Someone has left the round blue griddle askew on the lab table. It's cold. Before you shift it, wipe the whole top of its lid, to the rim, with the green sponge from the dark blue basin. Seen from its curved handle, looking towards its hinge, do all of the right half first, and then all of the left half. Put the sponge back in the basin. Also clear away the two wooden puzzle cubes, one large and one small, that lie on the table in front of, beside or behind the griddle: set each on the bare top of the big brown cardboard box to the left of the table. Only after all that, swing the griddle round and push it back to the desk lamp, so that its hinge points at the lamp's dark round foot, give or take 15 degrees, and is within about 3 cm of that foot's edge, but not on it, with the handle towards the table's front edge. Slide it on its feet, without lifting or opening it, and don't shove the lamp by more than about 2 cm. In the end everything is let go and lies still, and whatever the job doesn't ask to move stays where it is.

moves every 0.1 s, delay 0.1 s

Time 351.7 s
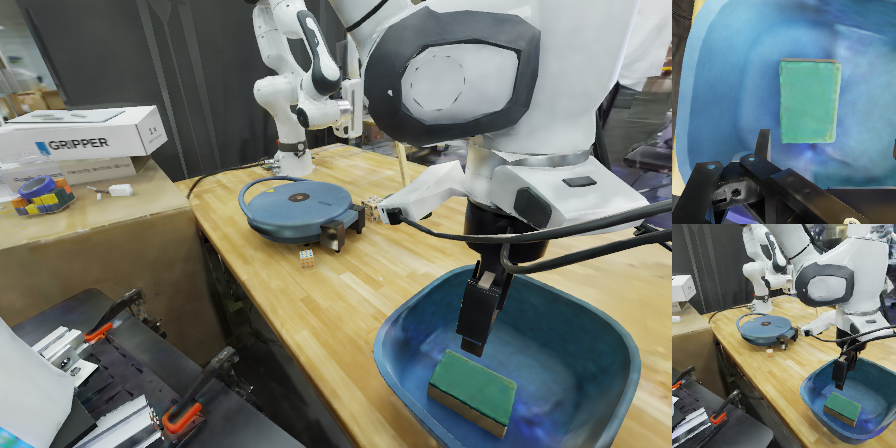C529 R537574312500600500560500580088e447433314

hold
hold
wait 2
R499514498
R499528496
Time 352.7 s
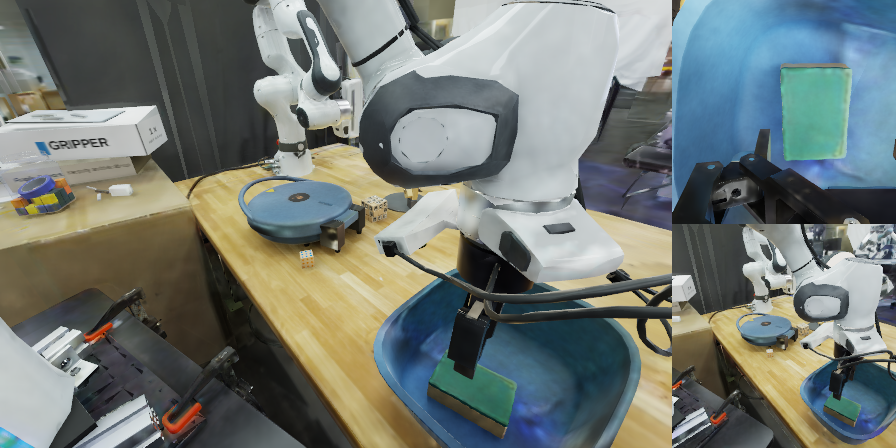C529 R536584311500600500562500578088e452438316

R503526497
R503522499501497500500
R502518499501497500500
R502515499501497500500
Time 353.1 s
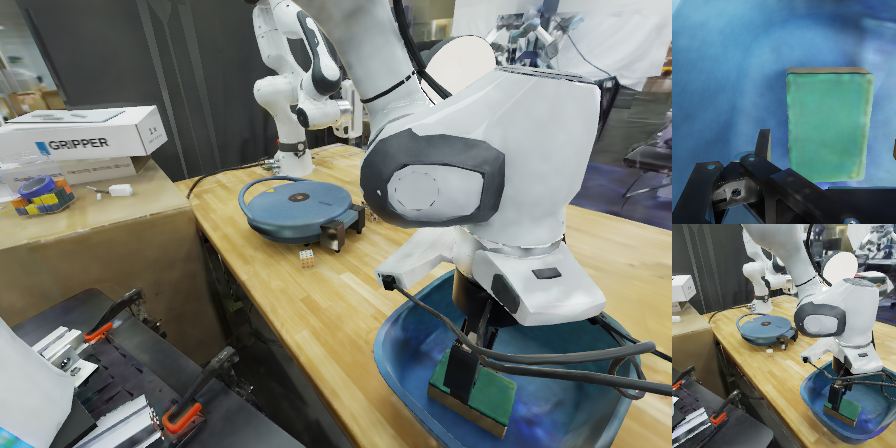C529 R536593310500600499563501578088e457443317

R502512499501497500500
R502510499501497500500
R502509499500496500500
R502509499500496500500
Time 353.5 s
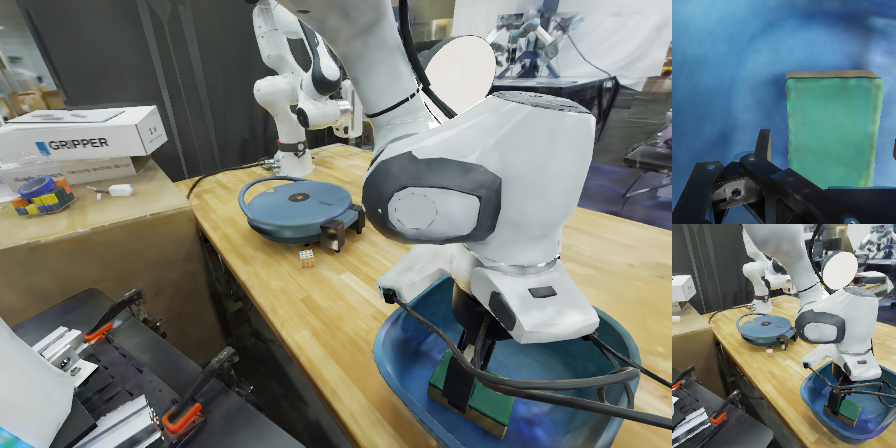C529 R536597310499600500563501578088e460446318

R501510499500496500500
R501508499500497499500
R501505499501497499500
R501502498501496499500
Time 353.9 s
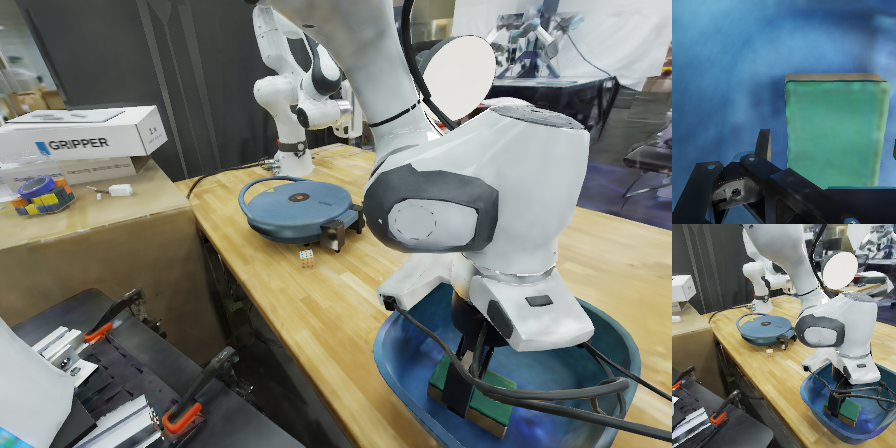C529 R537600310500600499563501578088e461448318

R501500498501496500500
R501498498501496500500
R501498499500497500500
hold
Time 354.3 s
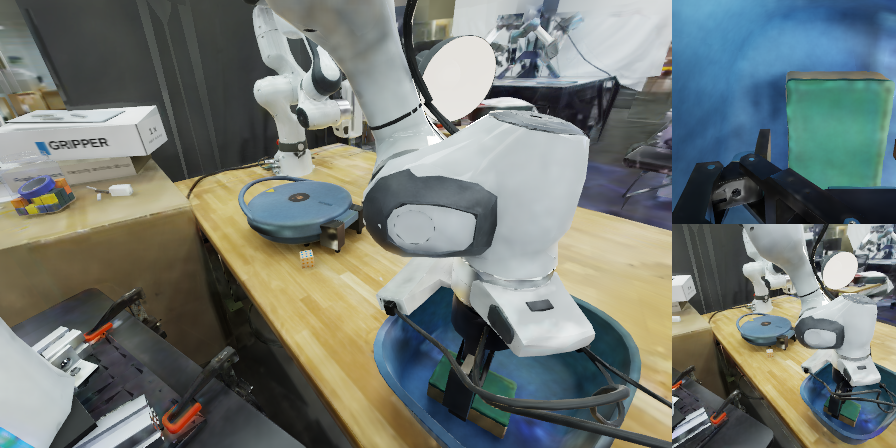C529 R537601310500600500562500579088e462448318

hold
hold
hold
hold
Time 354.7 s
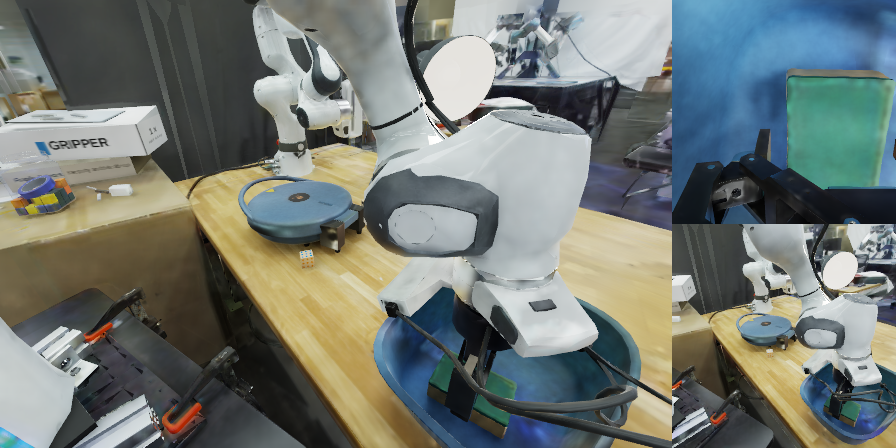C529 R537601310500600500561500579088e462448318

R499499500500500500460
R499499500500500500460
R499499500500500500460
R499499500500500500468
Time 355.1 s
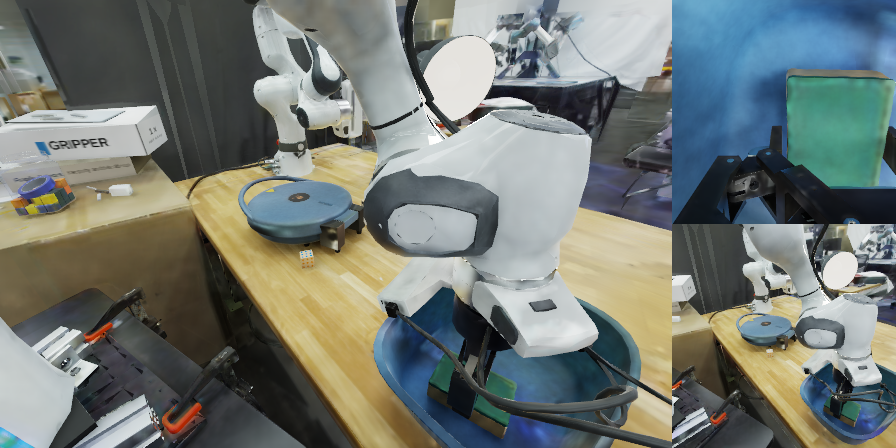C529 R537601310500600500561500580056e462448318

R498499500500500500483
R498499500500500500484
R498499500500500500484
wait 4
R498485500
R498470500
R498457500
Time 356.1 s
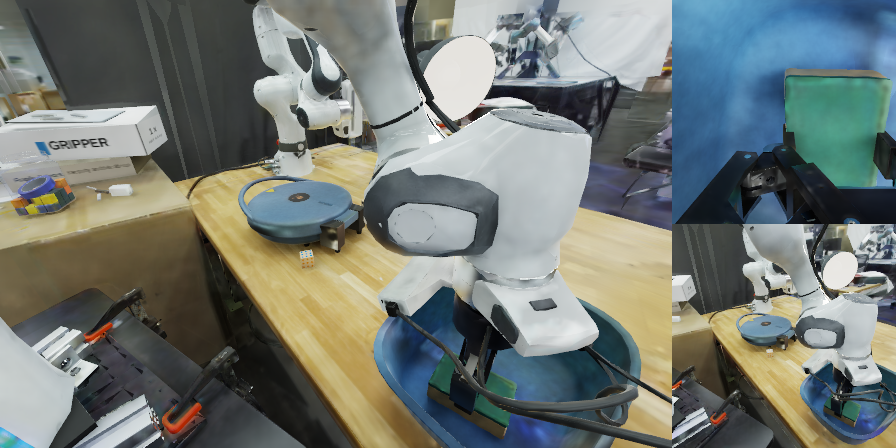C529 R537599310501600500561500580056e460446318

R497447500
R495444499
R494444497
R492446498
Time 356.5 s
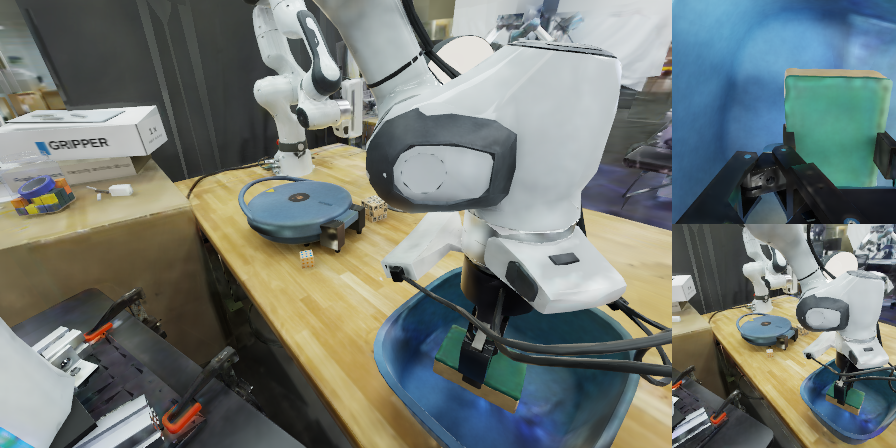C529 R538586311501600502560498580056e454440317

R491448500
R487455509497501501490
R483461517497501501490
R479473526497501501490
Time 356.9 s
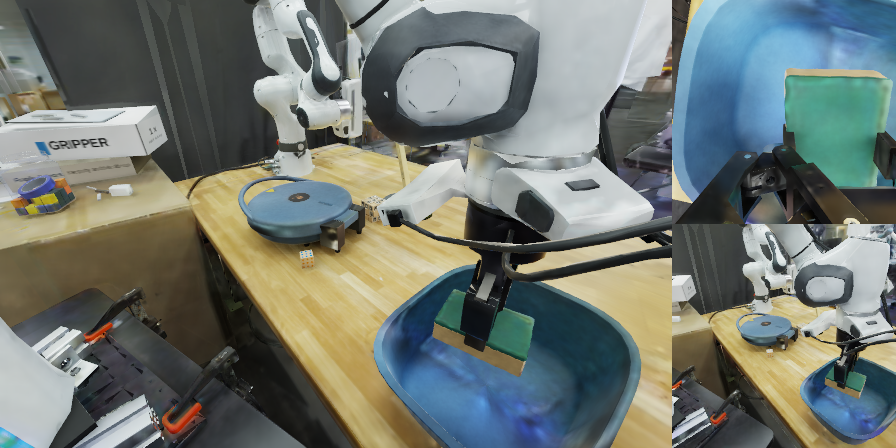C529 R536571314500600503559498580056e445432314

R476483531497501501490
R475491533497501500490
R476495533496501500490
R478496533496501499490
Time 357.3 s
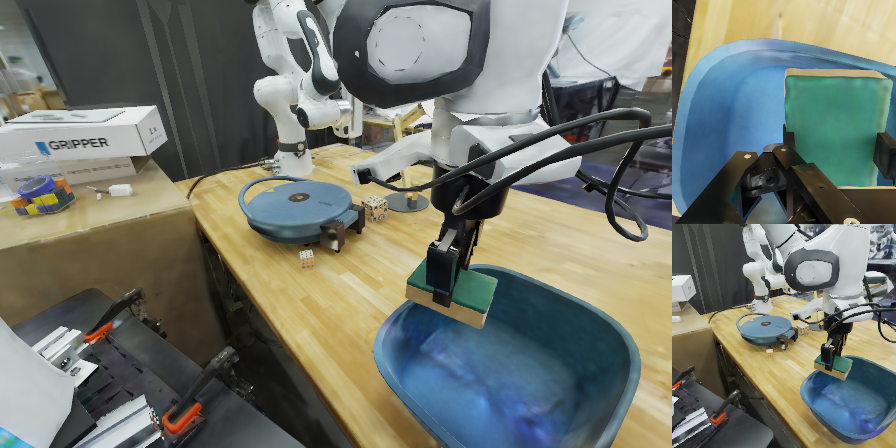C529 R530567325499600503559498581056e439428314

R480495533496501498490
R481495533497501498490
R481494534497500498490
R482494534497500497490
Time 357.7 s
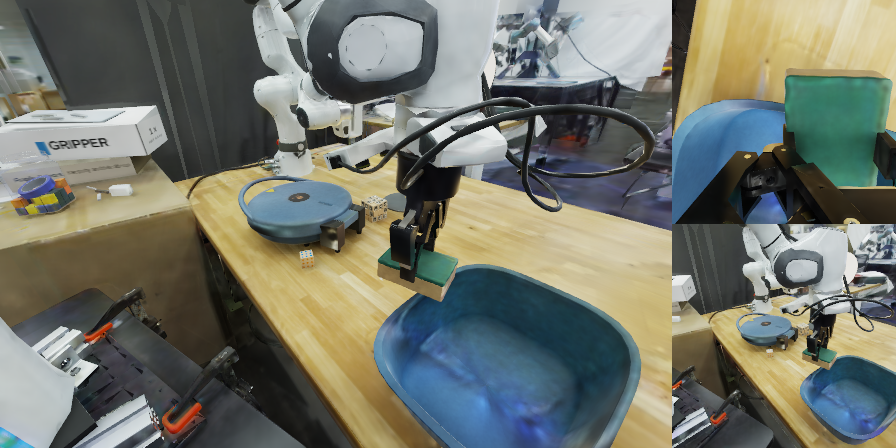C529 R521568339497600502559500581056e435427316

R482494536497501497490
R482495537498501497490
R482495537498501497490
R483495537498500497490
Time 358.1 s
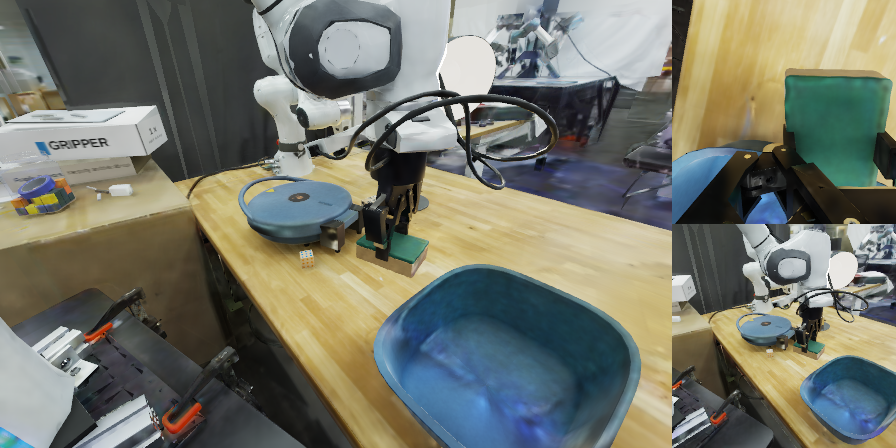C529 R514567351497600502558500581056e431426318

R483495536497500497490
R484495537497501497490
R484495537498501496490
R485495538498501496490
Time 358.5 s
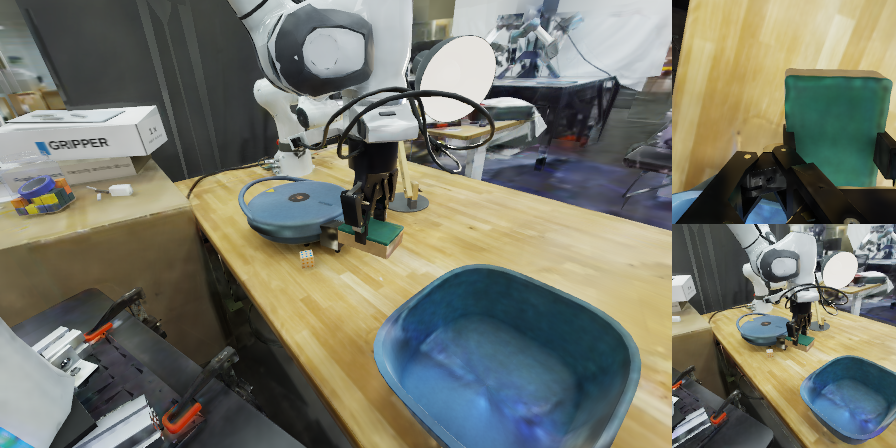C529 R507567362497600502557501582056e429426320

R486494538498501496490
R486494539498501497490
R488494540498500497490
R489494541498500497490
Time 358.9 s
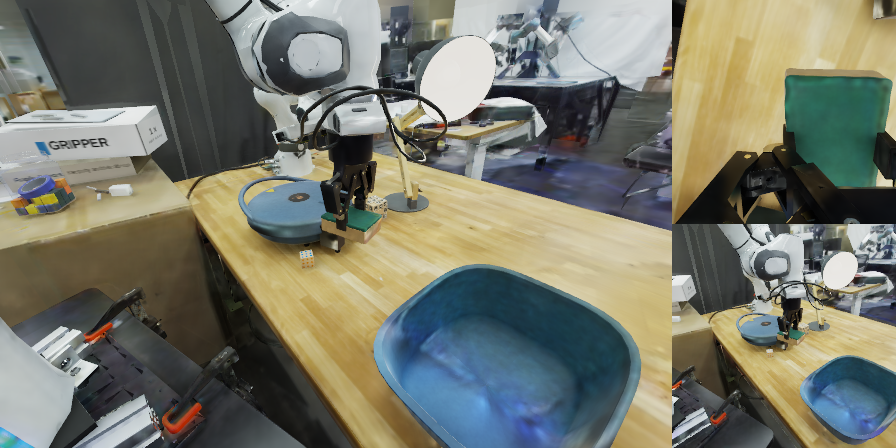C529 R499567374497600502557500582056e426426323

R489495541497501497490
R489497541497501497490
R489499542496501497490
R490501542496501497490
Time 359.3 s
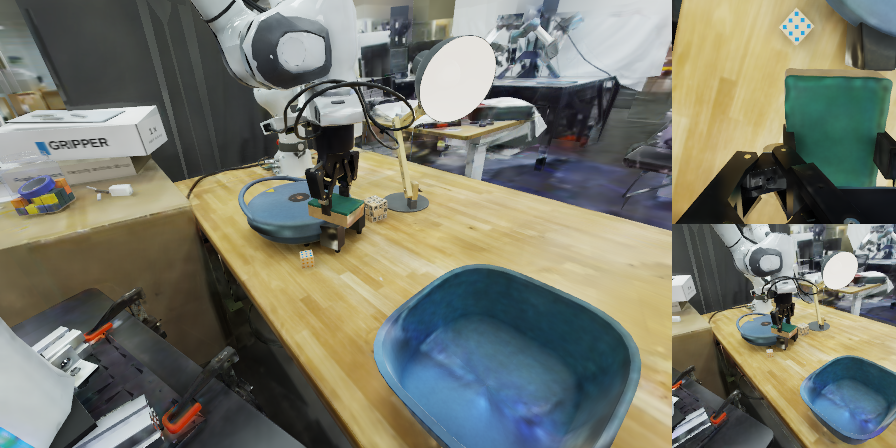C529 R492565386497600503556499583056e423426325

R491503542496501497490
R491504543496501497490
R492504543496501497490
R491504544496501497490
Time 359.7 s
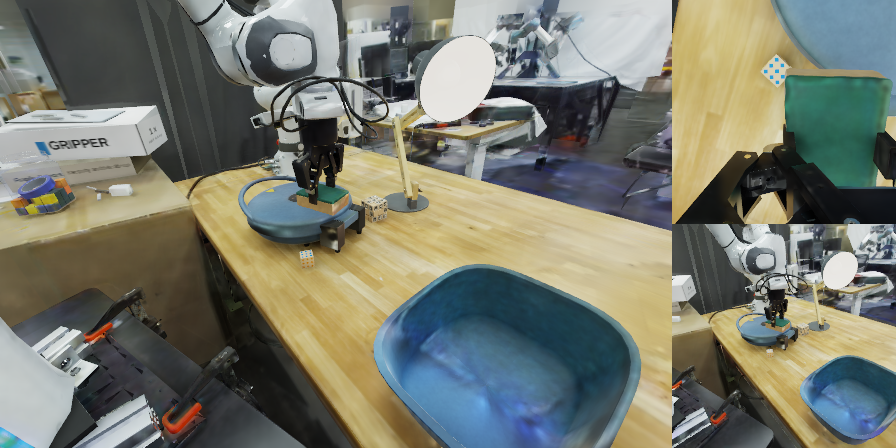C529 R485565398497600503556499583056e421427329

R492504544496501497490
R498504532496501497490
R499505530496501496490
R501506526496501496490
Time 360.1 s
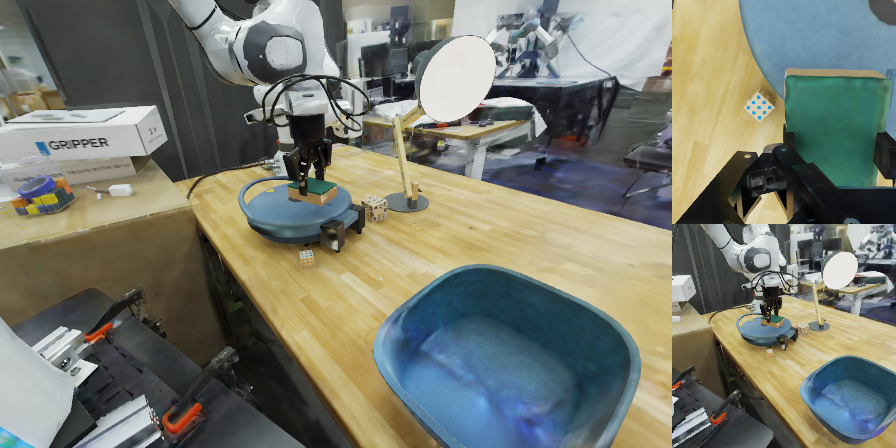C529 R479565409497600503555499584056e420430333

R501505526496502497490
R502505521497502497490
R504507519497502497490
R505509516497502497490
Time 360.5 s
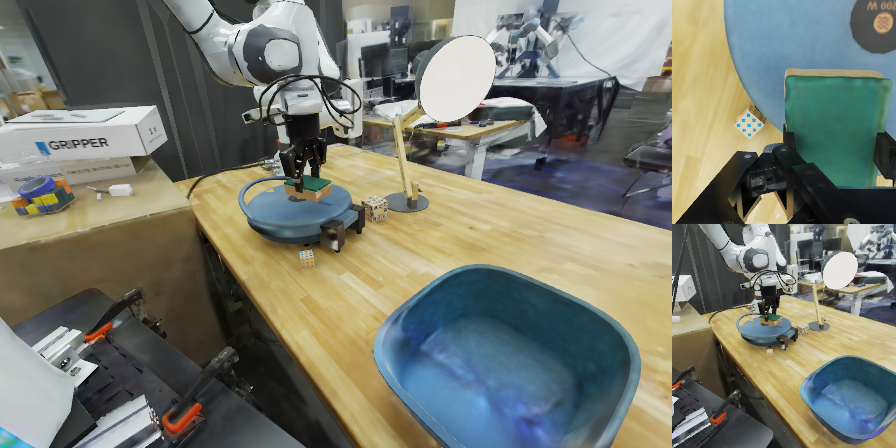C529 R476565415497600503555499584056e419432337

R506510514497502497490
R505510514497502497490
R505510514497502497490
R505510514497502497490
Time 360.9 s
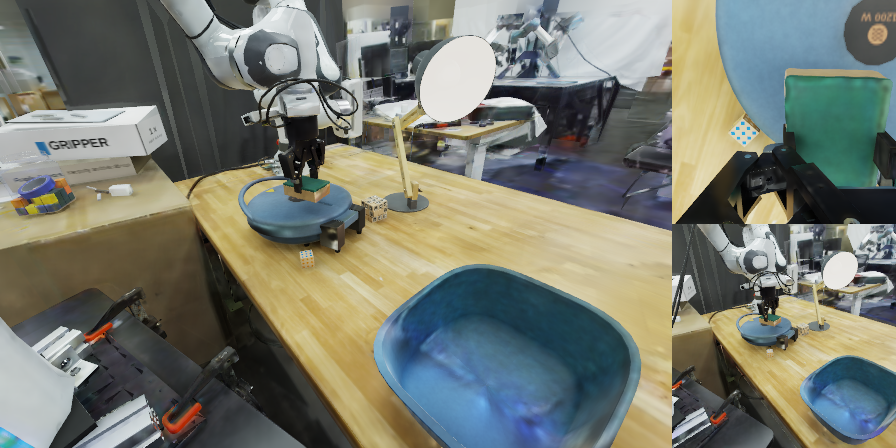C529 R475567418497600502554500584056e419433339

R505509514497502497490
R506509512498502497490
R507507510498502497490
R508505508498502497490
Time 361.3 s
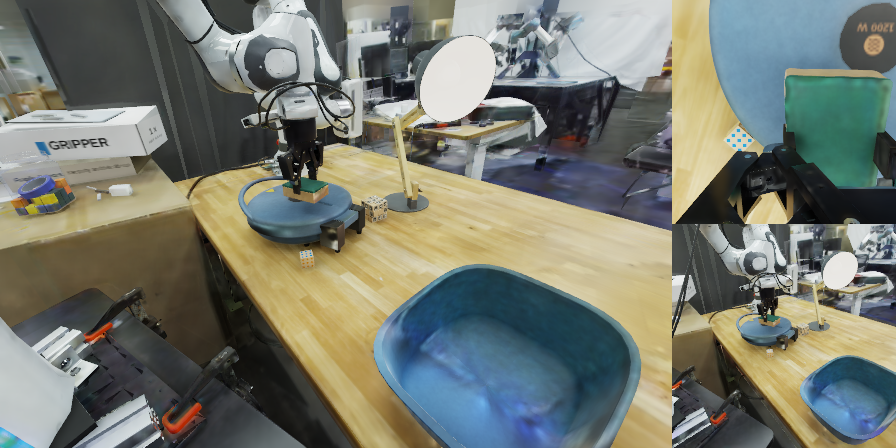C529 R474568420498600501554500584056e419434340

R508504507498503497490
R508504507498503497490
R508504506498503497490
R508504505498502498490
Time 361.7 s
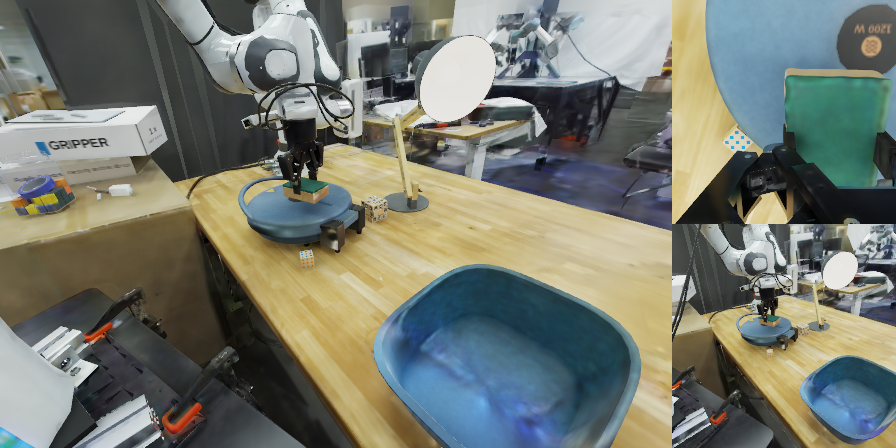C529 R474569421498600501555500584056e419435341

R506503503
R504502501
R503500499
R502499498
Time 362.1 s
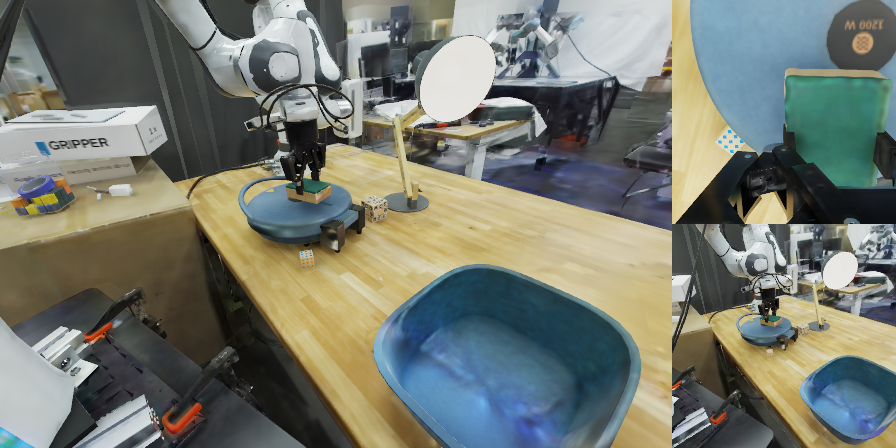C529 R475570422500600500556500583056e419437343

R501498498
R500498498
R498498499
R497498499
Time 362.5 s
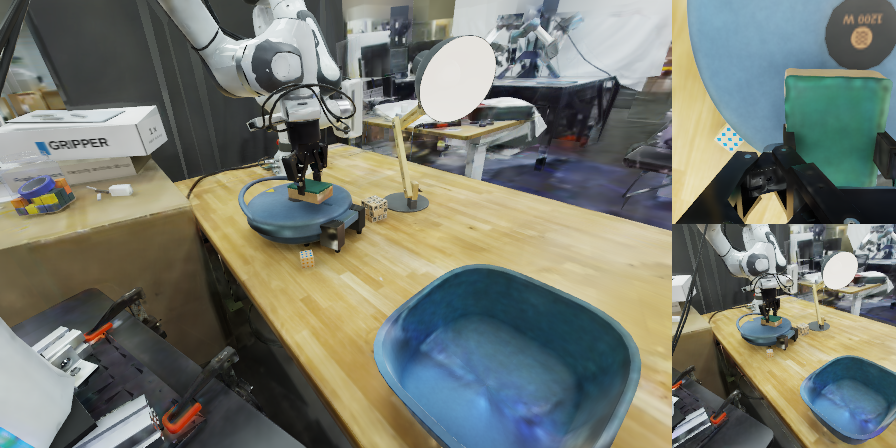C529 R476570422500600500556500583056e420437343

R497498499
R498498499
R499498499
R499498499
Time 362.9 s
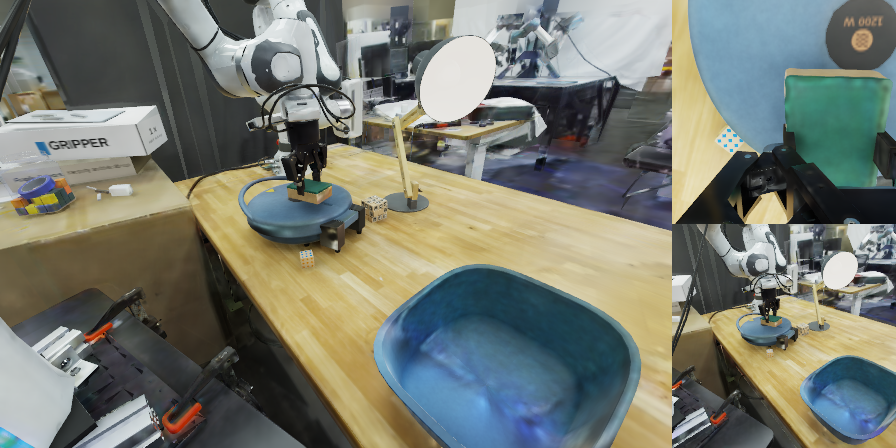C529 R476570422500600500556500583056e420437343

R508509493
R516520488
R516520488
R519524488
R519525491
R513526496
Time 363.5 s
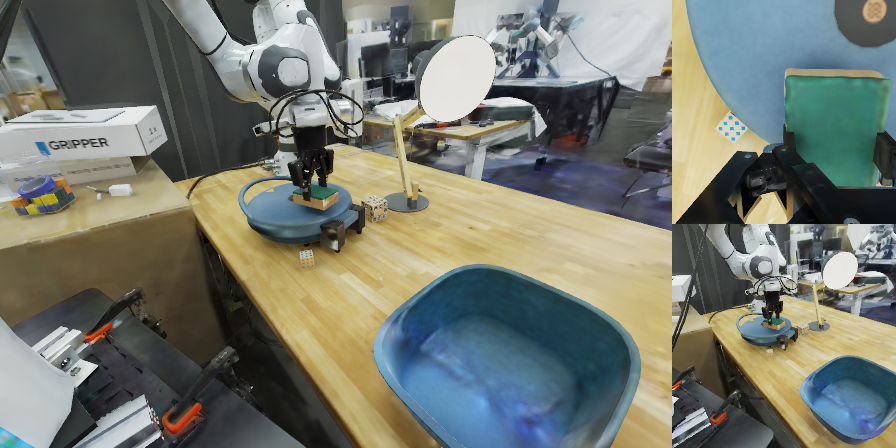C529 R481574418499600498557502582056e422438344

R508527500
R491518495
R477509488
R478504488
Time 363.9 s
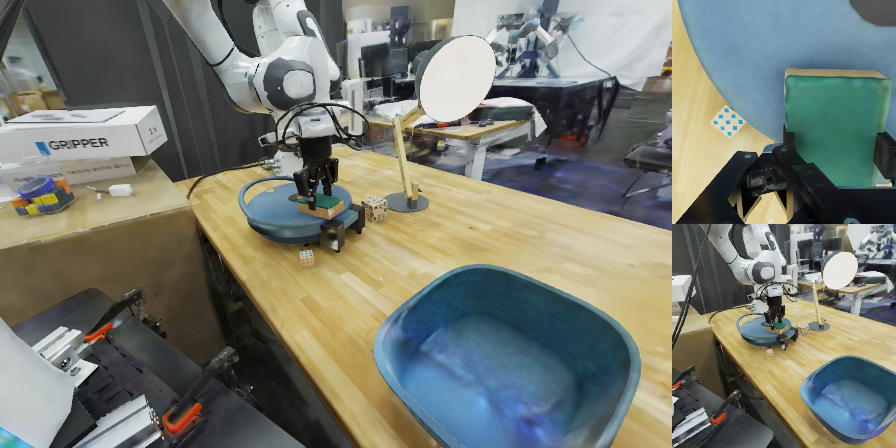C529 R482578416500600498556502583056e423439345

R466502485
R456502484
R453503485
R448504487
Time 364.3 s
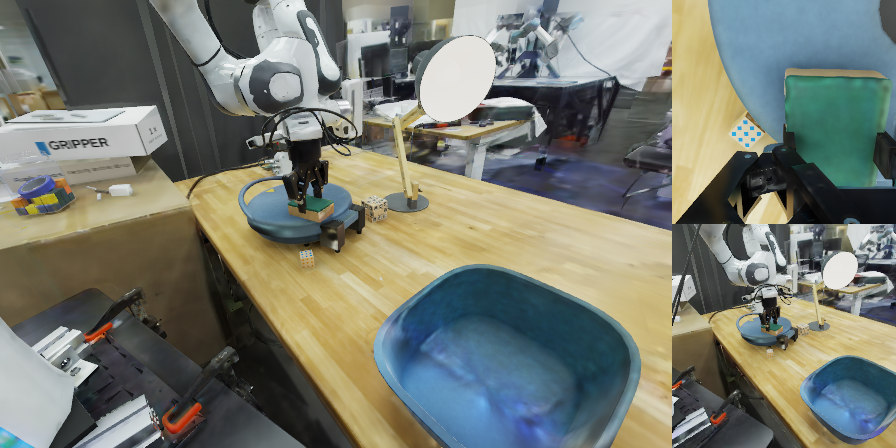C529 R473578413500600499555501584056e420436342

R446505489
R450505491
R452507497
R454508503
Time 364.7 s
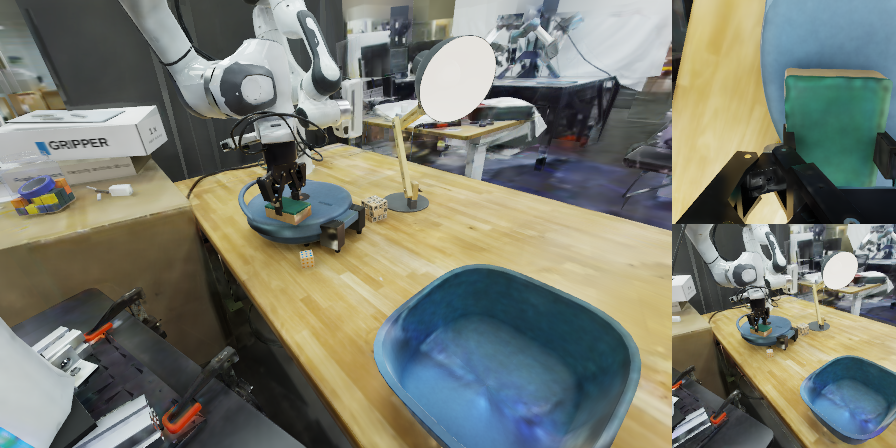C529 R461578412500600499555501584056e416433340

R467509506
R479509508
R489509519
R496508531
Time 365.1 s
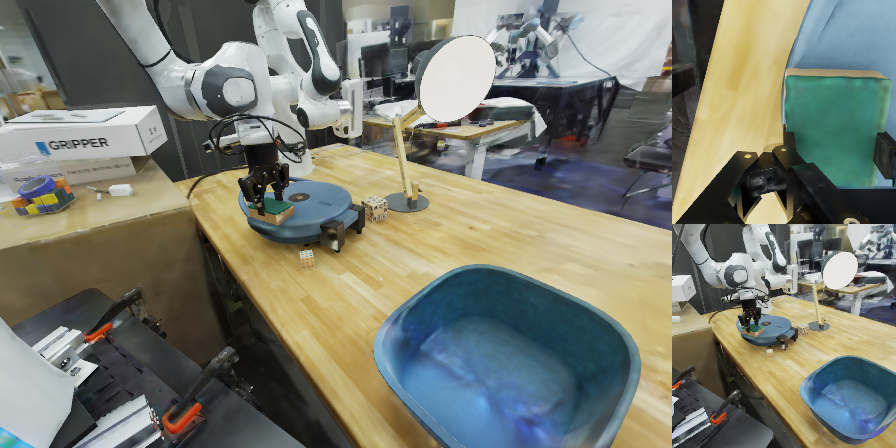C529 R451579414499600499554501584056e412433340

R499509535
R493510542
R487512545
R483513543
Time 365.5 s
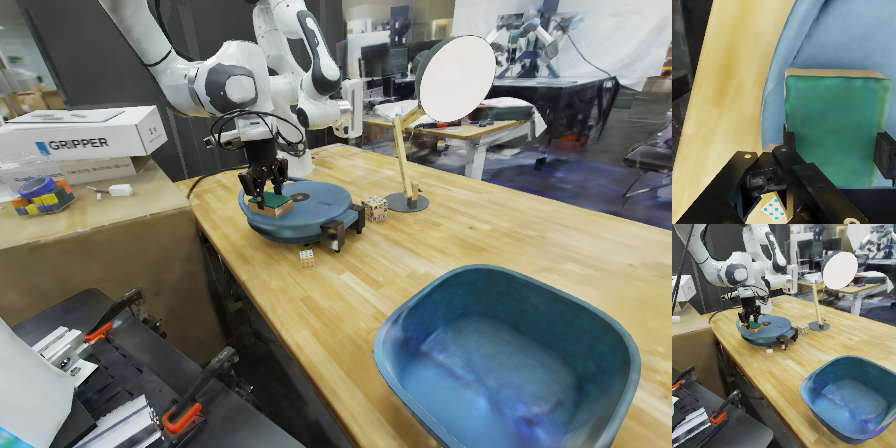C529 R450578422499600500555500584056e411435343

R482512546
R483512548
R486512545
R489513547
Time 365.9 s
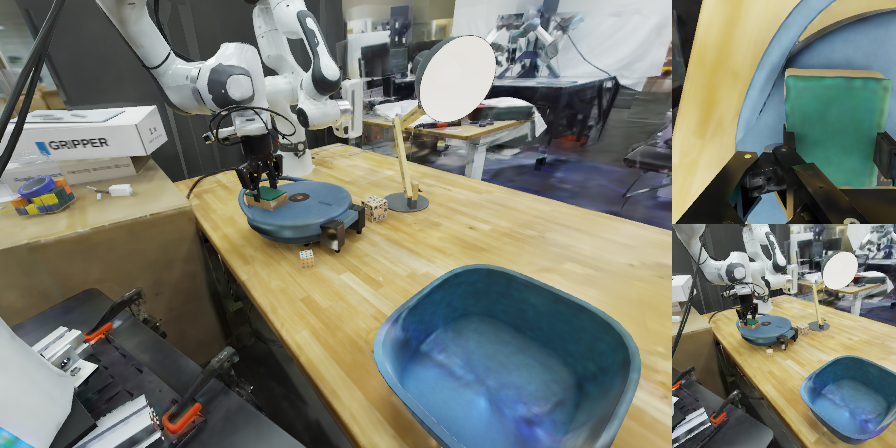C529 R444577434499600500555500584056e409439348

R493513548
R496510538
R497507528
R509508506
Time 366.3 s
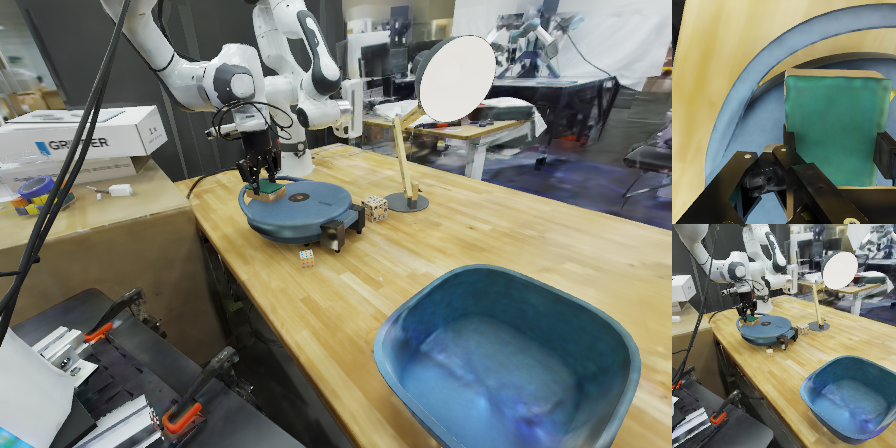C529 R442577445499600500555500584056e409444353

R520508489
R528508479
R537508472
R540508468
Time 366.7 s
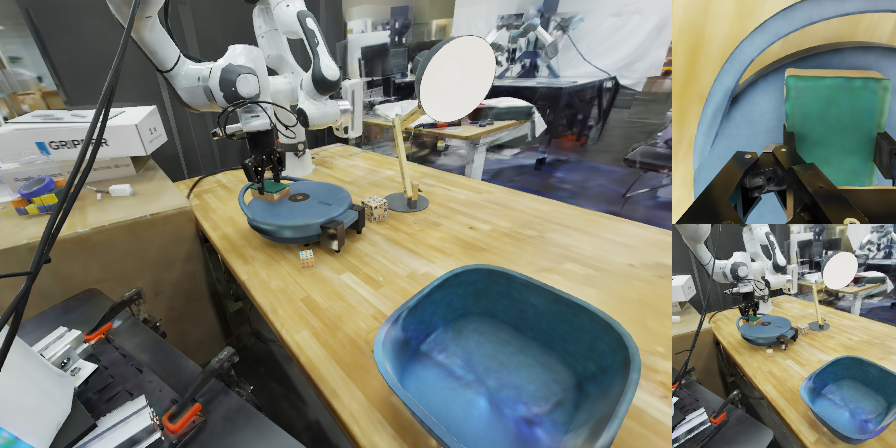C529 R448578443500600499556501583056e410445353

R540507467
R540508466
R540509465
R537509467
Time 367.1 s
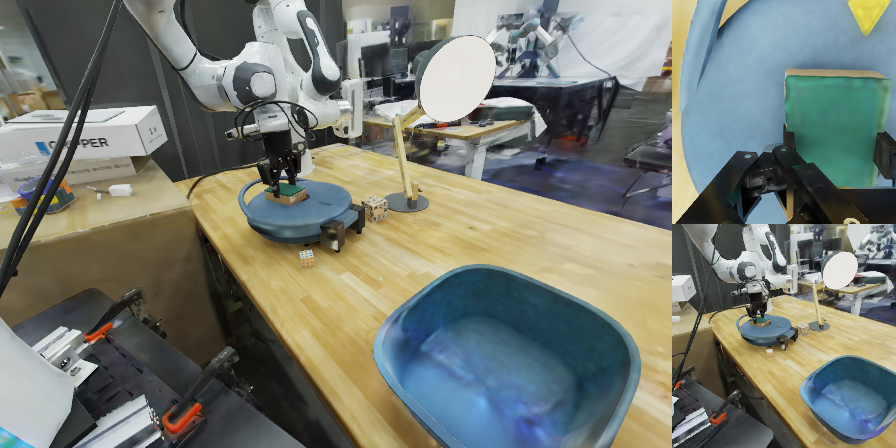C529 R460578436500600499556501583056e415443351

R538509466
R538509466
R537509467
R538509467
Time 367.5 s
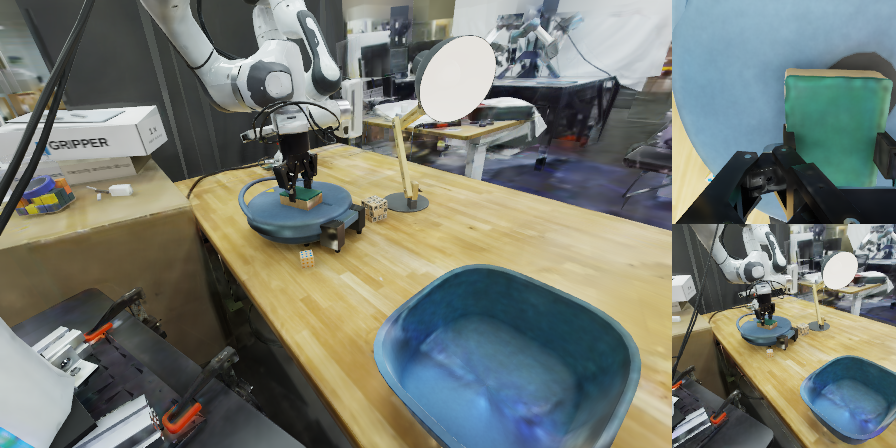C529 R470578429500600498556501583056e419442349

R538510468
R535510471
R534510488
R533511505
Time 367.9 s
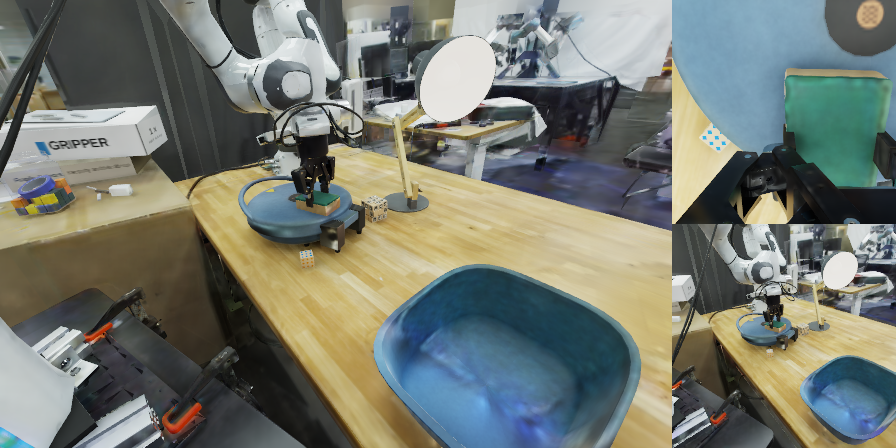C529 R482578421500600498556502583056e423442347

R529511525
R525512541
R517513539
R514514545
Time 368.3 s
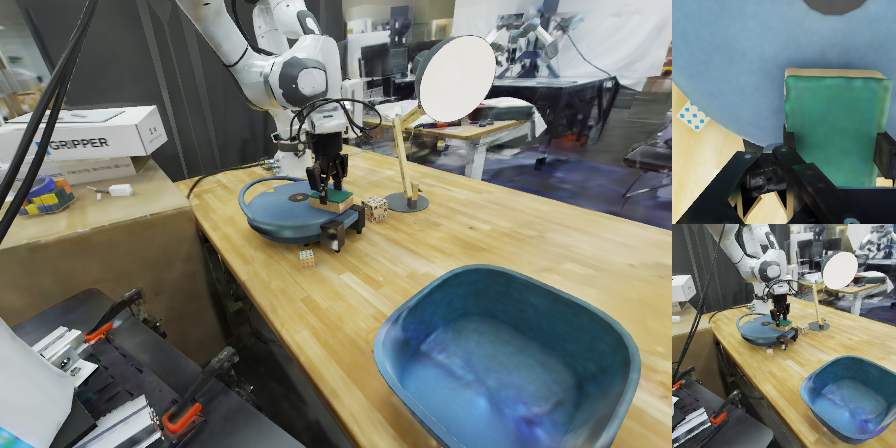C529 R490577424501600498556501583056e426445349

R512514548
R508512554
R503513559
R499514556
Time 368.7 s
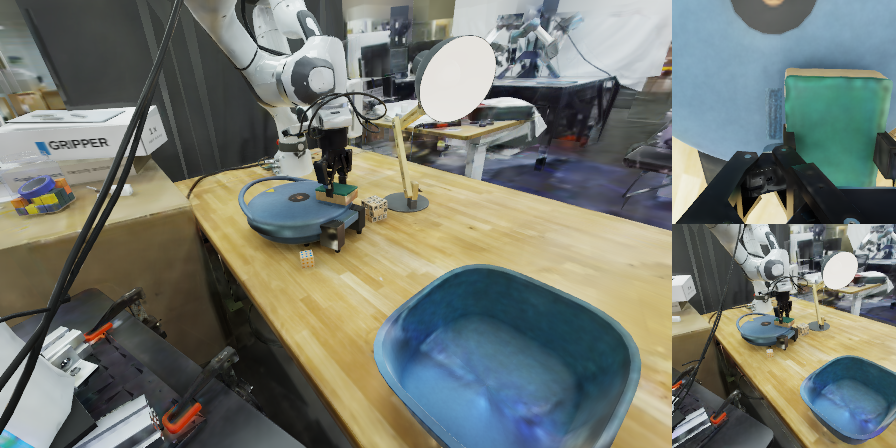C529 R493577435501600498555501584056e428452354

R493515556
R489514556
R487513553
R480512550
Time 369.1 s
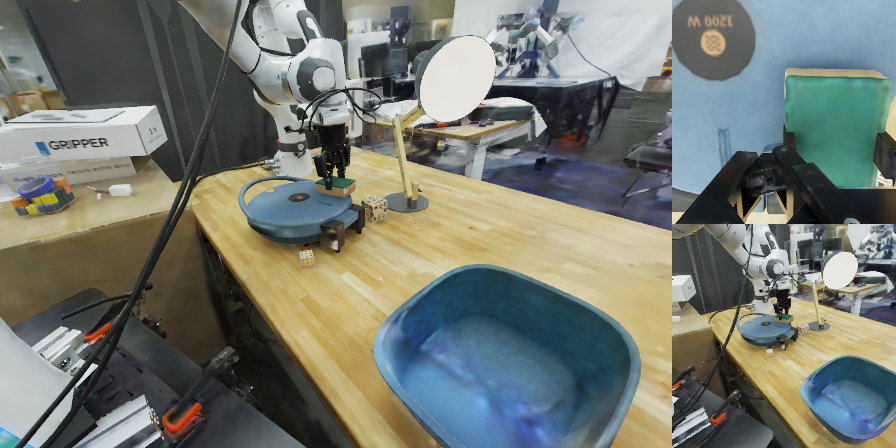C529 R491578448501600498555501583056e429461359

R474512547
R475509534
R477505523
R470506509
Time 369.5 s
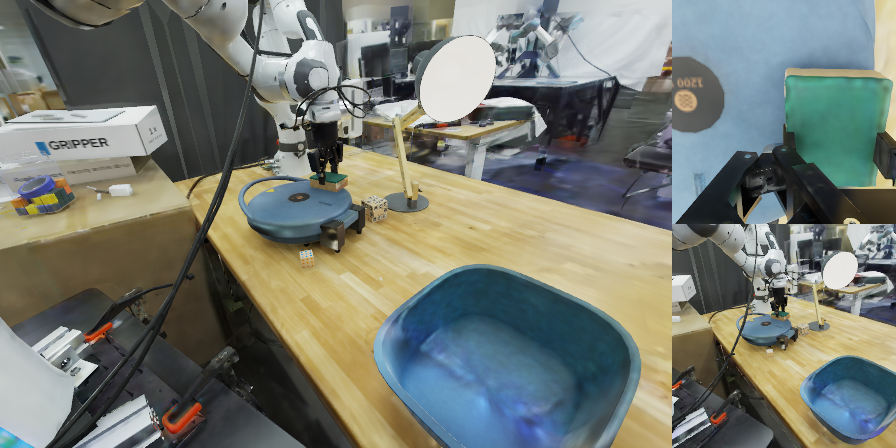C529 R486578458501600499555501583056e428467362

R462506499
R462506495
R455506496
R449507498
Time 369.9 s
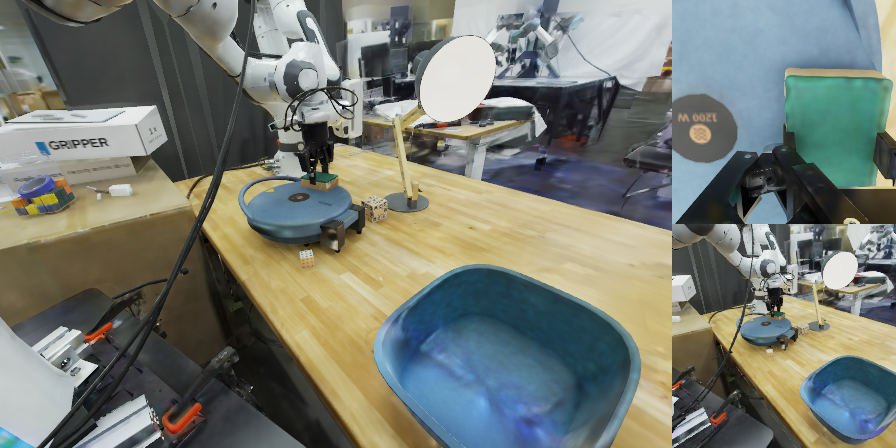C529 R478578459500600499555501584056e425466363

R450508499
R448508499
R447508498
R452508496
